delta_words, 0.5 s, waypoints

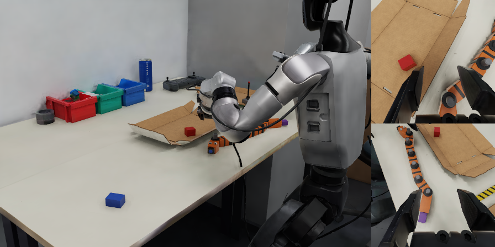R 292 347 1265, -70 66 -26, -41 -8 91, 54. L 83 405 1121, 11 69 71, 98 3 -18, 50. Camera 478, 0 35 94, 100 0 0

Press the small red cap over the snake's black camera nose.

R left 98 down 53 near 111 ccw 15 tipright 9 close 1 L left 81 down 5 near 13 tipaway 5 ccw 32 tipright 1 close 1
